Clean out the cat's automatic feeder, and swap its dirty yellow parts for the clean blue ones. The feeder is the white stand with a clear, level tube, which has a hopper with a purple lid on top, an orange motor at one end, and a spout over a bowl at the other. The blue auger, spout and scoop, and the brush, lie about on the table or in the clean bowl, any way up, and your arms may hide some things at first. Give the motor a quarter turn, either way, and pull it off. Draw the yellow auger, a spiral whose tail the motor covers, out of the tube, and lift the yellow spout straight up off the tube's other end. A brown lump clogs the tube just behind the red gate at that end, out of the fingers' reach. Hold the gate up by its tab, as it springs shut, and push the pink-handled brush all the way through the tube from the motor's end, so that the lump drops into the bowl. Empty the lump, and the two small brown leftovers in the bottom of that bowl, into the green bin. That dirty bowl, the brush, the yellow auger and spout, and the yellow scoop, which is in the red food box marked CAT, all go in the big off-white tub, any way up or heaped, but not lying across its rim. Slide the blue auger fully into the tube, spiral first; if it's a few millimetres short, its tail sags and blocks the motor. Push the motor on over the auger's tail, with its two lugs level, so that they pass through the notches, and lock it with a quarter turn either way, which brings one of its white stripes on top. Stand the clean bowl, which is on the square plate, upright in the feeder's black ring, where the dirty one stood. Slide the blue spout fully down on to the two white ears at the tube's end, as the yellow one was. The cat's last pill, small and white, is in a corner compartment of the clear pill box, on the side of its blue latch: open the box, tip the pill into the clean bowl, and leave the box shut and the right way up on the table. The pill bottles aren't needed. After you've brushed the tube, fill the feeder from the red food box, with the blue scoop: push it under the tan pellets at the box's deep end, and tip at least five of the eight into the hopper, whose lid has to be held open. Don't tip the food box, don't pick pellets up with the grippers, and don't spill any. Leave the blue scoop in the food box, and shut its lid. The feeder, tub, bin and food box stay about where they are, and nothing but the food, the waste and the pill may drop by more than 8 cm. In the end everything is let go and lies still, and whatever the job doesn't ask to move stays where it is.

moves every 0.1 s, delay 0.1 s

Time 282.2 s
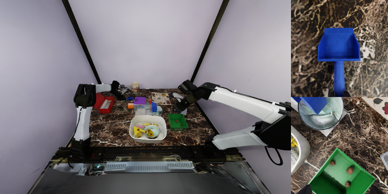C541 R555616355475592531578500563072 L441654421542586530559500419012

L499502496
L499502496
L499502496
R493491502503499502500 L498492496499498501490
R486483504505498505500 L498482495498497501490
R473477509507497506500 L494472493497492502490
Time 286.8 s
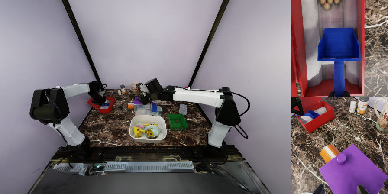C541 R487604370437559551565503576041 L401638385502597525600499497012

R496499501503500500500 L493505505502497500490
R495499500503500500500 L493505505502497500490
R495499500503500500500 L493505505502497500490
R495499500503500500500 L493505505502497500490
R495499500503499500500 L493505505502497500490
R495499500503499500500 L493505505502497500490
R495499500503499501500 L493505505502497500490
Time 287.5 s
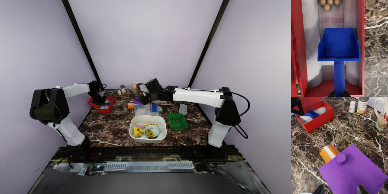C541 R487604370437559551565503576041 L401638385502597526600499497012

R496499501 L493504504502497500490
R496498501 L494503503501497500490
R496499500 L497501502
R497500500
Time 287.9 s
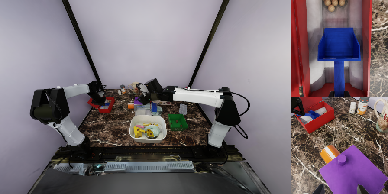C541 R487604370437558551564503576041 L399639386501596527600499499012

R497500500
R497500500
R497500500
R497501500
R497501500
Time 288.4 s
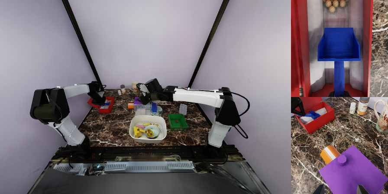C541 R486603370437558551564503577041 L399639386501596527600499500012

R498501500
R498501500
R498501499
R498501499
R498501499 L499505501
R498501500 L499509501
R498501500 L498514502
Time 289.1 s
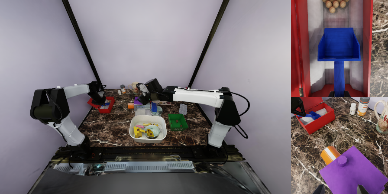C541 R486603370436558551564502577041 L399640386501596528600499500012

L498517502501499500490
L497516505
L497515507
L498510512504500500490
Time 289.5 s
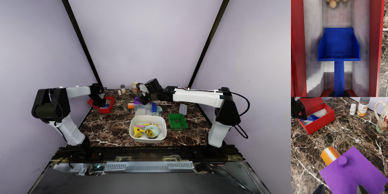C541 R486603370436557552564502577041 L398645386501596527600499501012

L499506514505500500490
L500506514504500500490
L500505514503500500490
L500505515503500500490
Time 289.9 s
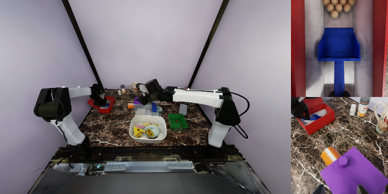C541 R486604370436557552564502577041 L398647391500595532600499501012

L501505515503500500490
L501504515503500500490
L501504515503500500490
L501503511
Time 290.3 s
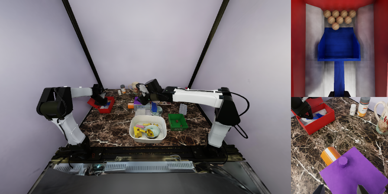C541 R486604370436557552564502577041 L398648395500593536600500501012

L502502510
L502502510501500500490
L502502510
L502502511502500500490
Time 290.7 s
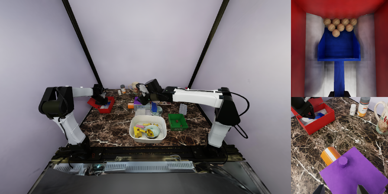C541 R486604370436557552564502577041 L398649398500592538600499501012

L502502511
L502502510
L502501507
L502500504
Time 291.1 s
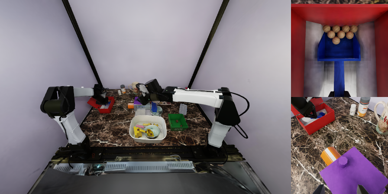C541 R486604370436557552564502577041 L398650400500592540600499502012

L502500502
L502500503
L502500503
L502500503
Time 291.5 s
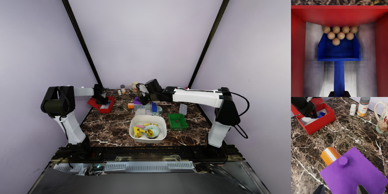C541 R486604370436557552564502577041 L398650400500592540600499502012

L503500503
L502500503
L502500502
L502500502
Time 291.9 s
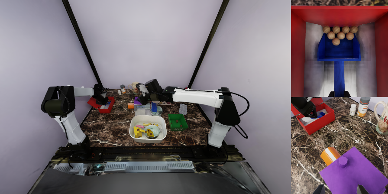C541 R486604370436557552564502577041 L398649400500592540600499502012

L502500502
L502500502
L502500502
L502501501503501500490
L502503500505501500490
L501504498508501500490
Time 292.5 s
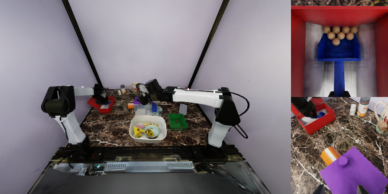C541 R486604370436557552564502577041 L398649400500592539600499502012

L501505497511501500490
L501505497512500500490
L501504497512500501490
L501503498512500500490
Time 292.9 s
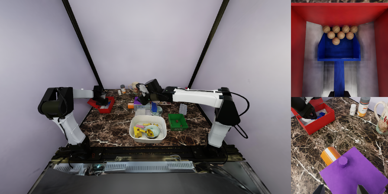C541 R486604370436557552564502577041 L398651399500588548600500501012

L501502498512500500490
L501500498512500500490
L501498498512500500490
L501495498513500500490
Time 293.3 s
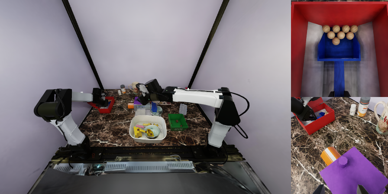C541 R486604370436557552564502577041 L398652399499583555600500502012

L501491498513500500490
L501488497513501500490
L501485497513501500490
L501482497514501500490
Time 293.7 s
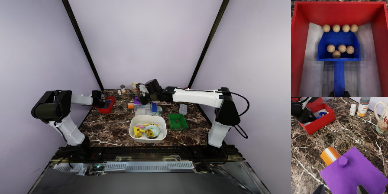C541 R486604370436557552564502577041 L398653398499578562600500502012

L501479498515501500490
L501477500516501500490
L501477499516501500490
L501478499515501500490
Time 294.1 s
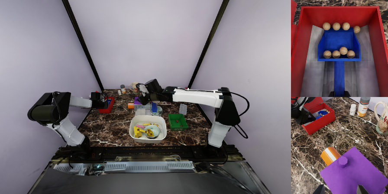C541 R486604370436557552564502577041 L398651397499572569600500502012

L501479498514501500490
L501482497511501500490
L501484497508501500490
L500485498506501500490
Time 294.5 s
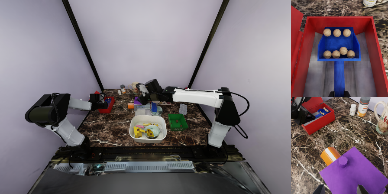C541 R486604370436557552564502577041 L398649397499567574600500502012

L500486498506501500490
L500486498506501500490
L501486498506501500490
L501486498506501500490
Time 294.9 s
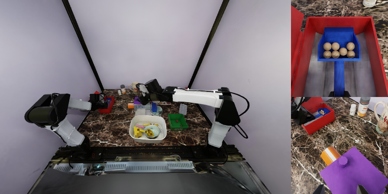C541 R485605370437558552564501577041 L398649397499567574600500502012

L500486498506501500490
L500487498505501500490
L500487498505501500490
L501486498505501500490
L501486498505501500490
L500486498505501500490
R495505506 L501486498505501500490
R489510512500501499500 L501487498505501500490
R484514517 L500486498505501500490
R481511519 L500487498505501500490
R483499518503501503500 L501487498505501500490
R485488517504501505500 L501486498505501500490
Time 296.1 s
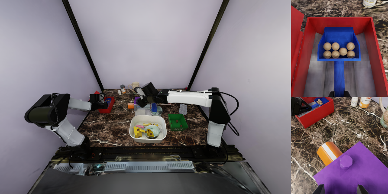C541 R482614372440562550564500577041 L398649397499567574600500502012

R487485517504501505500 L501487498505501500490
R488487516504501505500 L500486498505501500490
R491487515504501504500 L500486498505501500490
R493489515504501504500 L500487498505501500490
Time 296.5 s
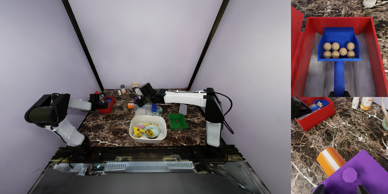C541 R478614374439560551564501577041 L398649397499567574600500502012

R493491515503501503500 L500486498505501500490
R493492516503501503500 L500486498505501500490
R493493515503501502500 L500487498505501500490
R496493513502501502500 L501487498505501500490
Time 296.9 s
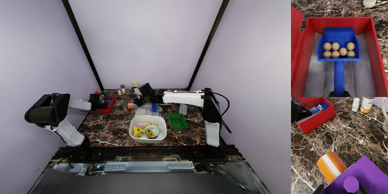C541 R476614376438559551564501577041 L398649397499567574600500502012

R498493511 L500486498505500500490
R500493510 L500486498505501500490
R500493510 L500487498505501500490
R500493510 L501486498505501500490
R500493510 L501487498505501500490
R500494510 L500486498505501500490
R500493510 L500487498505501500490
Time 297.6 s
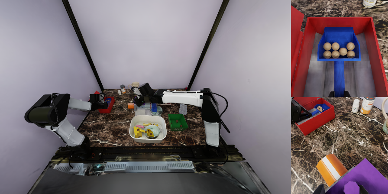C541 R476614376438559552564501577041 L398649397499567574600500502012

R500494509 L501487498505501500490
R499494506 L500486498505501500490
R499494505 L500487498505501500490
R499493505 L500486498505501500490
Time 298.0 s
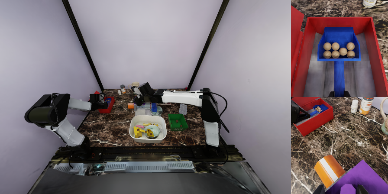C541 R476614377438559552565501576041 L398649397499567574600500502012

R499494505 L501486498505501500490
R499493505 L500487498505501500490
R499494505 L501487498505501500490
R499494505 L500486498505501500490
R499494505 L500487498505501500490
R499494505 L501487498505501500490
R499494505 L501487498505501500490
R499491507502500502500 L501486498505501500490
R499489507502500502500 L500487498505501500490
R498489505 L500486498505501500490
R498491502 L500487498505501500490
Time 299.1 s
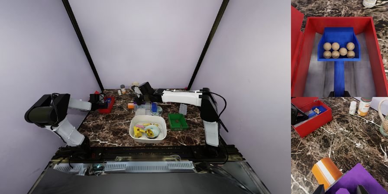C541 R476613379438557553565500576041 L398649397499567574600500502012

R498497498 L501486498505501500490
R499502495 L501487498505501500490
R500502495 L501486498505501500490
R500502495 L500487498505501500490
R500502495 L500487498505501500490
R500503495 L501486498505501500490
R500503495 L501487498505501500490
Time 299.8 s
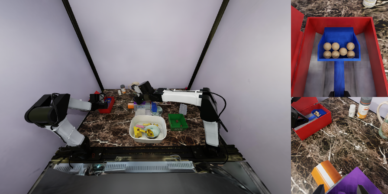C541 R476612380438557554565500576041 L398649397499567574600500502012

R500502495 L500486498505501500490
R500500495 L500487498505501500490
R500500496 L501487498505501500490
R500500496 L501486498505501500490
R500500495 L501487498505501500490
R499500495 L500486498505501500490
R500500495 L500486498505501500490
R500500495 L501487498505501500490
R500500495 L501487498505501500490
R500500495499499500495 L500487498505501500490
R500500495499499500495 L500487498505501500490
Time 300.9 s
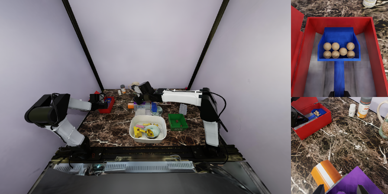C541 R476613380438557554565500576039 L398649397499567574600500502012

R500500496500499500492 L501486498505501500490
R500500496500499500492 L501486498505501500490
R500500496500499500492 L500487498505501500490
R500500495499499500492 L500487498505501500490
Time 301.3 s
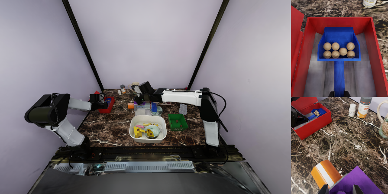C541 R476613380438557554565500576027 L398649397499567574600500502012

R500500496500499500492 L501487498505501500490
R500500496500499500492 L501487498505501500490
R500499496500499500492 L500486498505501500490
R499498496500499500492 L500486498505501500490
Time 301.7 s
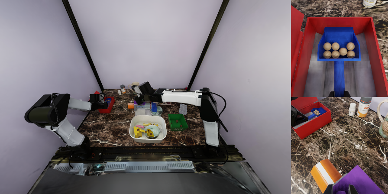C541 R476613380438557553565500576017 L398649397499567574600500502012

R499497497500499500492 L500486498505501500490
R499497497500499500493 L501486498505501500490
R500497497500500500495 L501486498505501500490
R499497497500499500495 L500487499505501500490
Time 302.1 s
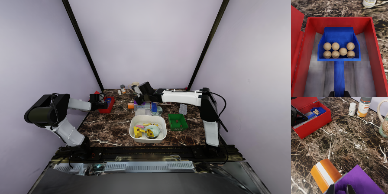C541 R476613380438557553565500576015 L398648397499566575600500502012

R500497497500499500506 L500490499504501500490
R500497498 L501492499504501500490
R500497497 L501491499504501500490
R499497497 L500491500504501500490
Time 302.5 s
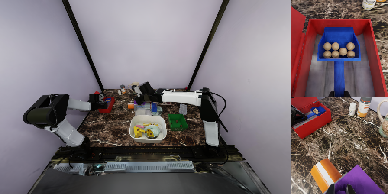C541 R476613380438557553565500576016 L398648397499566575600500502012

R499497496 L500490500504501500490
R499497497 L500490501504501500490
R499497497 L500490501504501500490
R500497497 L500490501504501500490
R499497497 L500490501504501500490
R499497497 L501490501504501500490
R499497497 L501490500504501500490
R499497496 L500492501504501500490
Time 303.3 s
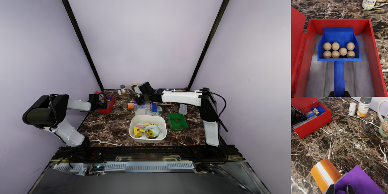C541 R476613380438557553565500576016 L398647397498565576600500502012

R499497496 L500494501503501500490
R499497497 L501496501
R500497498 L501495501
R500497498 L501495501
R500497498 L501495501
R500497498 L501495501
R500497498 L501495501
R500497498 L501495502
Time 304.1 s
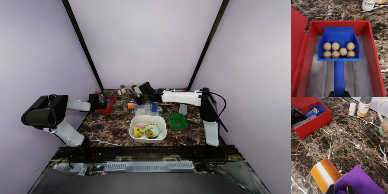C541 R476613380438557553565500576016 L398647396499565576600500502012

R500497498 L500496502
R500497498 L500497502
R501498499
R501498499
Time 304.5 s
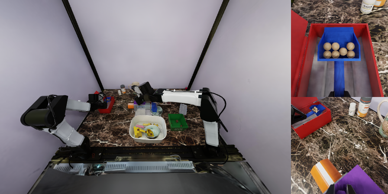C541 R476613380438557553565500576016 L398646397499564577600500501012

R501498499
R501498499 L500491498
R501498499 L500484495
R501497499 L501473491500503499490
R501498499 L502468488498506499490
R501498499 L509467482495512500490
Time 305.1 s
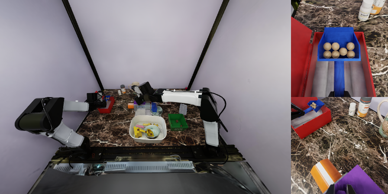C541 R476613380438557553565500576016 L398639395500560580600499500012

R501498499 L516467479494517501490
R501498499 L518475482494516501490
R501495499500500503500 L522479477494517501490
R502493499500500507500 L524483473493516501490
